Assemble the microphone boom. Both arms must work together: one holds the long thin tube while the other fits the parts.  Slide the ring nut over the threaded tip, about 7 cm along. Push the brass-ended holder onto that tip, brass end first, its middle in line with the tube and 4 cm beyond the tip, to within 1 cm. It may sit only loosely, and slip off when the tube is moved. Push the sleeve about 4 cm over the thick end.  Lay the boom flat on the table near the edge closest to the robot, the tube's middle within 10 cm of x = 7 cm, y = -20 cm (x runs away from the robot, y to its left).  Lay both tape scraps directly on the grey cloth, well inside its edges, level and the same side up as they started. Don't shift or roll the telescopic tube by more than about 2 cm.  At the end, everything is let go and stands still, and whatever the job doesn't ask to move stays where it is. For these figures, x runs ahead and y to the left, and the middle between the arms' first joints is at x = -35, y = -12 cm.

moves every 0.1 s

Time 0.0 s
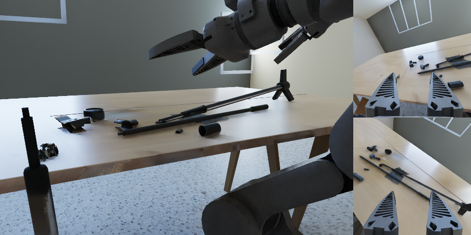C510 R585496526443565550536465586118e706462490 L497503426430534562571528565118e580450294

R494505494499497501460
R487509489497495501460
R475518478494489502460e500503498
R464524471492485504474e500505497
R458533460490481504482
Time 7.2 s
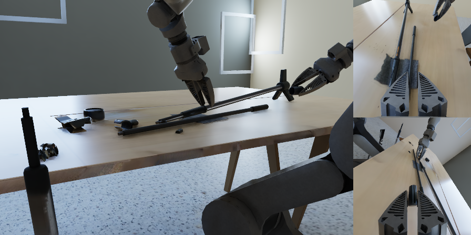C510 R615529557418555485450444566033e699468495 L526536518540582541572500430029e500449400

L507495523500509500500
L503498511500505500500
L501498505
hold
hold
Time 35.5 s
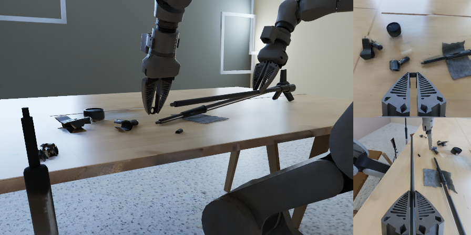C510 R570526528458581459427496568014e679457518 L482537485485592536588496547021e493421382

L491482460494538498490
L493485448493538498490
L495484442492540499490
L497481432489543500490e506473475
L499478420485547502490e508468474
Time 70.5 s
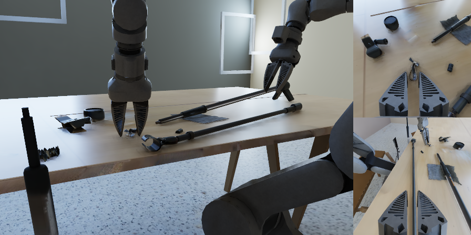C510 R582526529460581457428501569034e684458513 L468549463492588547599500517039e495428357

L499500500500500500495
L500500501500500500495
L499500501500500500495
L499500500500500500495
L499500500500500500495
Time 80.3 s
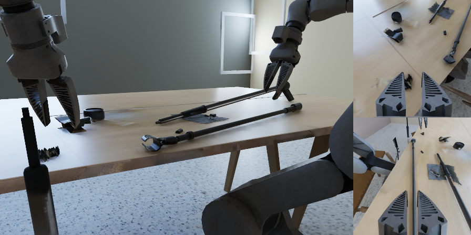C510 R582526529460581457428501569034e684458513 L435534421509590542598500479060e498425348

L472502462501501500500
L482502474
L488502482500501500500
L495501491
L498501496
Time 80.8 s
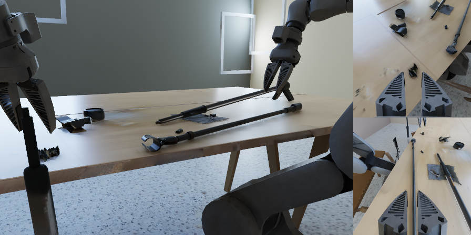C510 R582526529460581457428501569034e684458513 L428535412510590544597500477060e496427352

L500500498
L500500497
L500500497
L500500497
L500500497
L500500497
L499500498
L499500498
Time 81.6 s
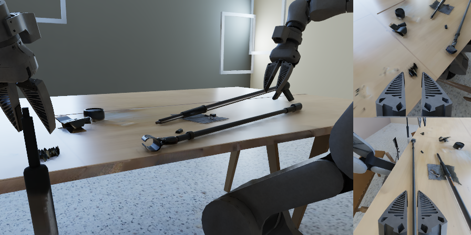C510 R582526529460581457428501569034e684458513 L428535411510590543597500477060e496428353

hold
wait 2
L501508504500502500500
L502516508500504500500
L504524512499505500500
L505528514499505500500
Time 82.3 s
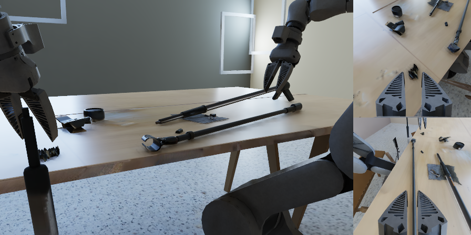C510 R582526529460581457428501569034e684458513 L428541414512590542596500473060e495431358

L504523511500504500500
L502517507
L501511505
L501509505
L500507504
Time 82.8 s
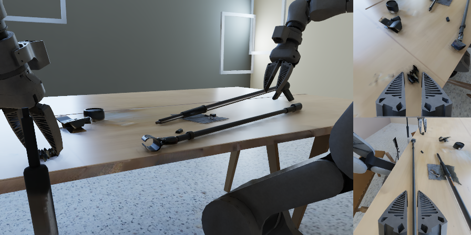C510 R582526529460581457428501569034e684458513 L429548417513590542595500470060e494435364

L500506502
L500503502500500500495
L500501501500500500495e499498505
L500500501500499500494
L500500500500500500494
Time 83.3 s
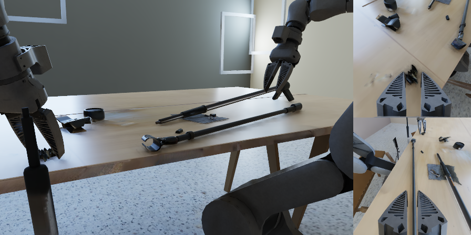C510 R582526529460581457428501569034e684458513 L431549417514590541595499470053e494436365

L500500500500500500495
L501501500500500500494
L501501500500500500494
L500501499500500500494
L499501499500500500494
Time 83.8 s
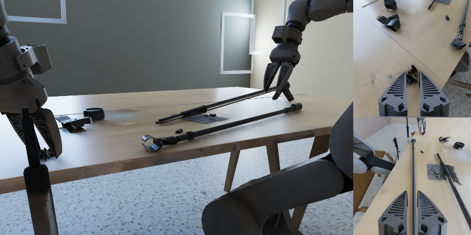C510 R582526529460581457428501569034e684458513 L431549417514590541595499469043e494435365

L500500500500500500494
L501500501500500500494
L500500500500499500494
L498500499500499500494
L498500500500499500494
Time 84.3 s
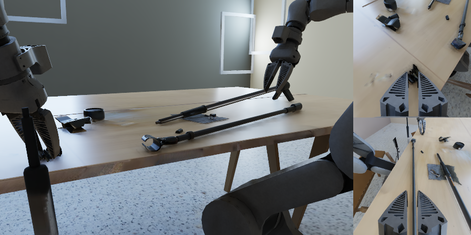C510 R582526529460581457428501569034e684458513 L431550416514590541595499469031e494436365

L500500501500500500494
L500500501500500500494
L500500501500500500494
L500500501500500500495
L500500501500500500495
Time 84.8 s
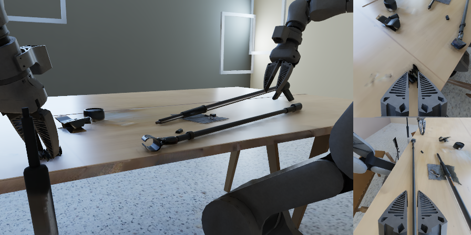C510 R582526529460581457428501569034e684458513 L431550417514590541595499469029e494436365

L500500501500500500507
hold
hold
hold
L500496500500500500509
L501493501
